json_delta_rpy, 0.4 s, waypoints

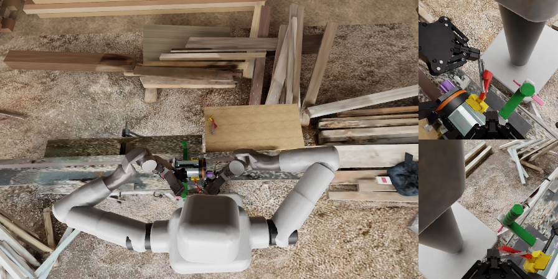R 169 19 219, -37 58 -72, 76 64 12, 0. L 223 111 240, -25 -49 -84, -65 72 -23, 0. Camera 55 -8 1349, 32 0 -95, -3 -100 -1

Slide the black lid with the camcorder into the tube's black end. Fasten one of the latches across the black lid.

{"right": {"position": {"x": -1.8, "y": -3.0, "z": -4.0}, "rotation": {"roll": 0.1, "pitch": 1.0, "yaw": 0.2}}, "left": {"position": {"x": -14.2, "y": -12.1, "z": -21.0}, "rotation": {"roll": 1.6, "pitch": 0.2, "yaw": -3.1}}}
